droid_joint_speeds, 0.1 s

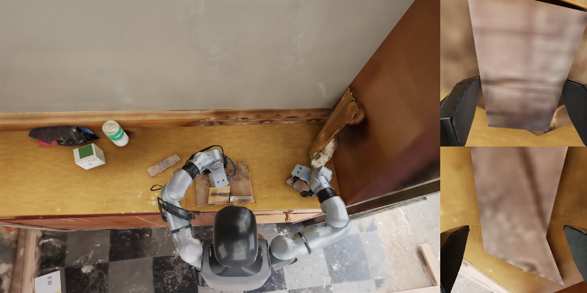R joints -92 -86 93 6 36 43 63, 255 -312 838, -2 -1 -100, 81 -59 -1, 81. L joints -111 42 -102 26 -11 -29 -72, 315 68 849, 0 -2 -100, -33 94 -2, 67. Camera 21 58 1888, 36 -1 -93, 1 -100 1

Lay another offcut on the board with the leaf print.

[0.10, 0.07, 0.00, 0.06, 0.06, -0.05, -0.12, 0.00, 0.02, -0.01, -0.01, -0.01, 0.03, 0.02, 0.05, 0.31]
